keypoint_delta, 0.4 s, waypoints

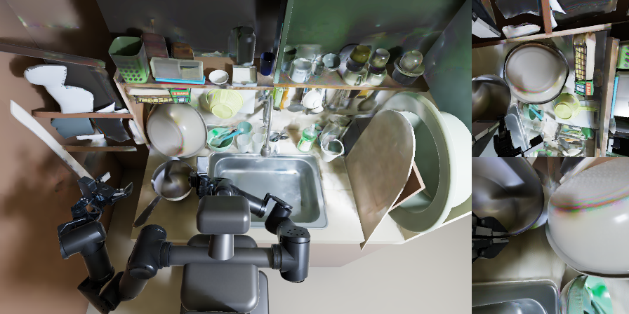R -193 1155 613, -36 66 66, 93 31 20, 4. L -440 935 482, 40 26 88, 91 -1 -41, 107. Camera 1369, 2 85 53, 100 -2 0

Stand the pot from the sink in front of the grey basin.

R486503506504502499495499498 L500500500500500500500500500
